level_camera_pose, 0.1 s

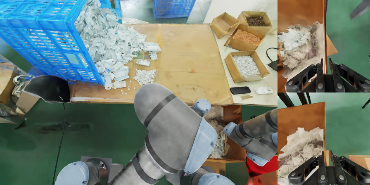R 676 939 215, 11 91 41, 96 0 -27, 27. L 307 945 256, 0 100 -1, -96 0 28, 26. Camera 754, -3 88 47, 100 4 0
R669735304511591541596500473027 L577736314500600499404500528026

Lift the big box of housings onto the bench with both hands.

R669735304512591541596500473000 L577736314501600500404501528000
